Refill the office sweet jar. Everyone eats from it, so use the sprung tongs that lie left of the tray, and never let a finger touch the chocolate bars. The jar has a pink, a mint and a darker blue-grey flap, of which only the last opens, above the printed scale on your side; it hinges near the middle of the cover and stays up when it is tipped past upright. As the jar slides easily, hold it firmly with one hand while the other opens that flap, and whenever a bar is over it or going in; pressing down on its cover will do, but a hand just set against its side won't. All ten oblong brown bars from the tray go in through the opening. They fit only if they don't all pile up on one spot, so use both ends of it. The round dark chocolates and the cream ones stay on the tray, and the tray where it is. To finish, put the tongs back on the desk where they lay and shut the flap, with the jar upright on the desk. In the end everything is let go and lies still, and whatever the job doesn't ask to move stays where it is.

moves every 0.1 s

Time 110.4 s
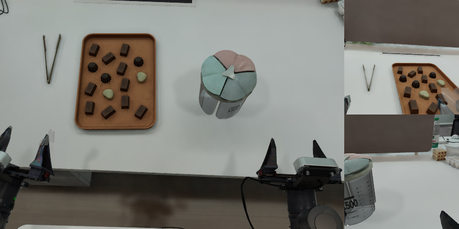C568 R568670304505503600600504495092 L425666309521502598597489479092

R499497507498496500490 L513501500499501501489
R498495513496492499490 L526502500497502501489
R496487516497489498483 L529502502496500502482
R494483517498488498487 L526499503498498503487
R494484517498488498482 L527495503500499502482
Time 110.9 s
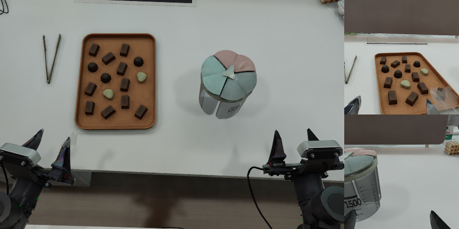C568 R568669310493513599600505507069 L440670308529511595596491472067

R495486517498488498488 L528493503500499501488
R495486518497488497483 L529492503500499500483
R494486518497488497487 L529492503500499499488
R494488518496487497483 L530492503500500499485
R494492517495487497488 L531492504499500499490
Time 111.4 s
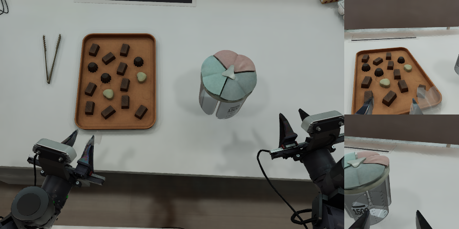C568 R566664319475521594597504525042 L456670308532516594595494469041

R494493517494487498485 L532494504498500499486
R493494517494488498490 L532496504498501499490
R493495517494488498487 L532497504498501499488
R493496517493487498491 L532497504498501500492
R492497516493487498489 L532498504497501500490
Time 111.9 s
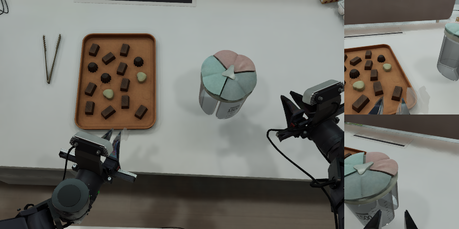C568 R564661328459532585591506542021 L473670310535522591594495465021

R491498516493487498492 L532499504497501500493
R490499516493487498491 L533500504497501501491
R489499515493487499494 L533501505497501502494
R489499514493486499495 L532501505496502502495
R489499514493486499500 L532501505496502502500
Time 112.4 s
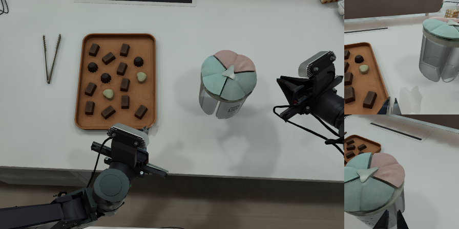C568 R561659337444542572581510557008 L490671312538528588592496461008

R488500514493486499500 L533502505496502502500
R487500513493486499500 L534502504496503502500
R487500513493487499500 L533502504496503502500
R487501513493487500500 L534502505496503502500
R486502512493486500493 L534502505496503503493
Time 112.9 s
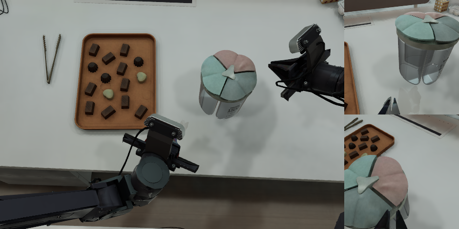C568 R558659346434550557571515569007 L505672314541534585591497458007

R486501512493486500493 L534502505496503503493
R485501511493486500500 L533502505496503502500
R485501511492487500500 L533502505496503502500
R489501503495491501500 L520501503497502501500
R490500502495492501500 L517500502498501502500
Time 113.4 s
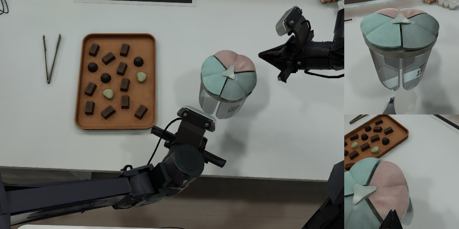C568 R553661353426556538557521579000 L521673317543541580588498453000

R491498506495492501500 L519500504498501502500
R490499505495492501500 L520500504498502501500
R492500499496494502500 L512500502
R493499499497495502500 L510499501499500500500
R494498501497495502500 L510498502499500501500
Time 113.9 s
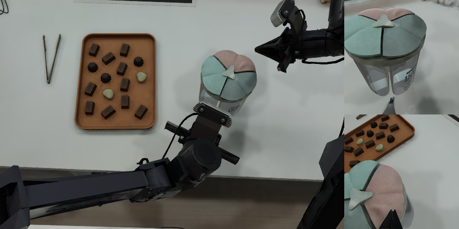C568 R551661357424558528550525583000 L529674318544544578587499451000

R493498501497495502500 L510499502
R493498500497496502500 L508499501499501500500
R493497500498496502500 L508499501
R494497500498496502500 L508498501499500500500
R494498499497496501500 L508498501
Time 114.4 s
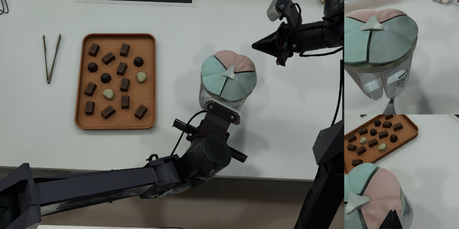C568 R550661360423559523546527585000 L533674319545546577587499450000

R494498498497497502500 L506499501499500501500
R495499497498498502500 L503499500
R497498497 L501498500
R497497497 L501497500
R497497497 L501497500
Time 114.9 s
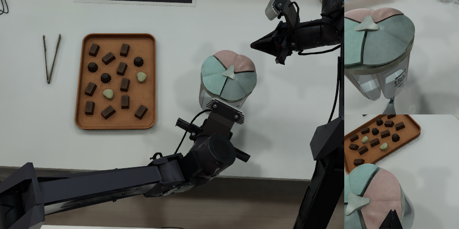C568 R549662360422559521544528585000 L534674319544547576587500450000

R497497497 L500498500
R497497497 L500498500
R498498498 L500498500
R499499499
hold
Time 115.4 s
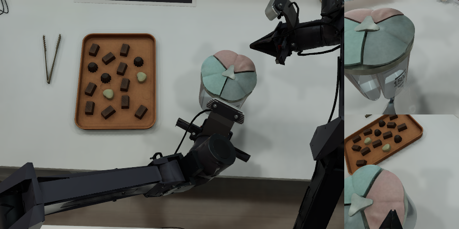C568 R549661359421558520543529585000 L534674319544547576587499450000

hold
R491507501500497500500 L502499502
R484514502500494499500 L503499504500501499500
R486512502500495499500 L502500504
R491514502500496499500 L503501505
R494514503500497499500 L504501505
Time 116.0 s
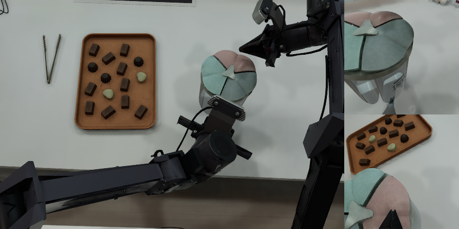C568 R543665359420558514537529588000 L535674320545546576587498450000

R495515503 L503501504500501501500
R497515502 L503502505500502501500
R500513502501499499500 L503502505
R502507502 L502502504
R502506501 L503502504
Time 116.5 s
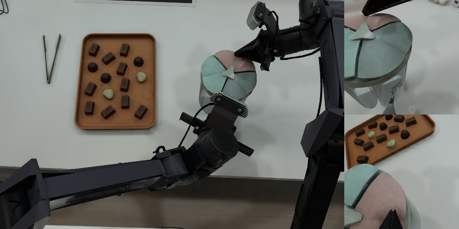C568 R541670360419558512535530589000 L536674322546546576586498449000

R503508500 L504502505501502501500
R504510500 L503502504
R504512500500500497500 L503501505
R505515500499500496500 L504500505
R505516499499500495500 L503501505
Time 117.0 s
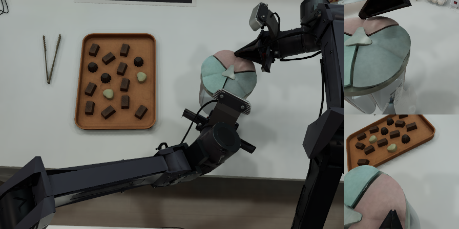C568 R541670360417554514534529589000 L538674324547546575585499448000

R505516499498500494500 L502502503
R505516499498500493500 L501501501
R505515499498500493500 L500502501
R505515499498500493500 L500502501
R505516499497500493500
R505516499497500493500
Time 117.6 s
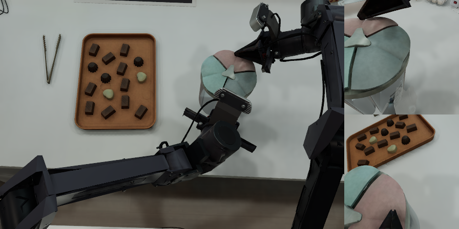C568 R541670360417553514534529590000 L538674324547546575585499448000

R504515499497500493500
R505514499498501494500
R505514499498501494500
R505514499497501494500
R505514499496500494500
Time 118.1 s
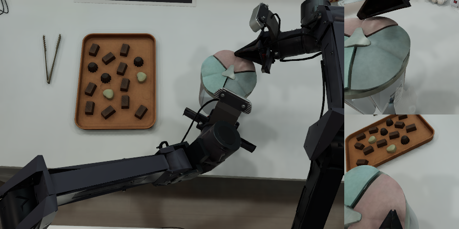C568 R541670360417554515534528590000 L538674324547546575585499447000

R505514499496500494500
R504513499497501494500
R504513499497501494500
R505514499497501494500
R505514499497500494500
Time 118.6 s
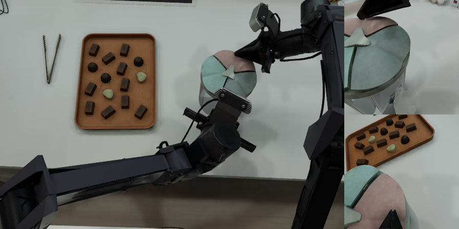C568 R541670360417554515534528590000 L538674324547546575585499447000

R504513499497500494500
R504513499497501495500 L499501505
R504514499497501495500 L499501510
R504513499497501495500 L499500511
R504513499497500494500 L500499509
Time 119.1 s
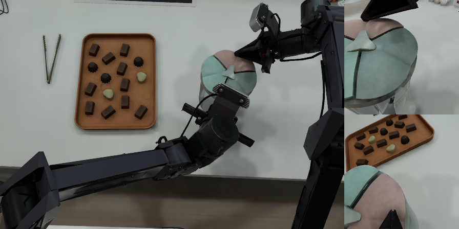C568 R541670360417554515534528590000 L538675328547547575585499448000

R504514499497500494500 L501497505
R504514499497500495500 L500495503
R504513499497501495500 L500494502
R504513499497501495500 L499493502
R504514499496500495500 L498490503
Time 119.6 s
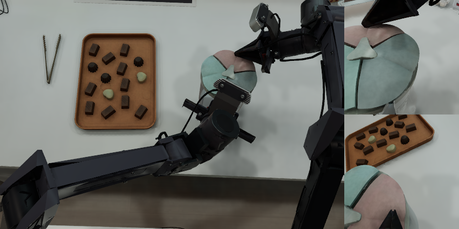C568 R541670360417554515534528590000 L538673329547547575585499447000

R504513499496500494500 L498489503
R504513498497500494500 L498485504
R504513498497501494500 L497481506
R504514499497501495500 L494479509
R504514499497500495500 L491479510
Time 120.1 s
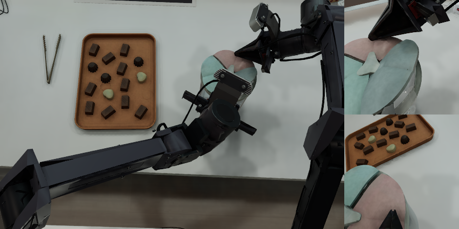C568 R541670360417554515534528590000 L537667332547547575585499447000

R504513499497500495500 L490483510
R504513499497501495500 L490487509
R504513499497501495500 L492490507
R504513499497501494500 L494492506
R504513499497500494500 L495493506
